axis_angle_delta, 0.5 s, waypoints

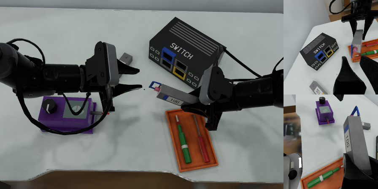R 291 -119 134, 21 76 -62, 96 -27 -1, 24. L 319 10 195, 25 -87 -43, -95 -13 -30, 30. Camera 1 0 707, 48 -1 -88, 0 -100 1

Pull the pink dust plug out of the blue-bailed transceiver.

right position: -0.8 3.1 -0.3; rotation: 0.05 0.84 -0.54 23.3; gripper: 0.0
left position: -0.3 1.4 -2.6; rotation: 0.52 -0.83 -0.19 24.5; gripper: 2.4
